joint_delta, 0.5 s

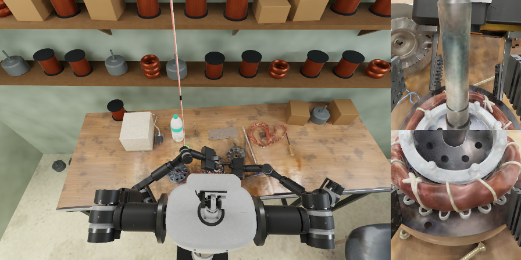R joints -69 52 34 -90 109 36 -82, 420 -124 63, 16 89 -42, 98 -18 0, 66. L joints -106 -96 147 -98 -36 63 33, 427 -95 139, 2 -81 -59, -100 2 -6, 60. Camera -178 43 1380, 57 2 -82, 2 -100 -1

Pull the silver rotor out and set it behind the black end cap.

R501498498500497501500499 L502497499508499493506499
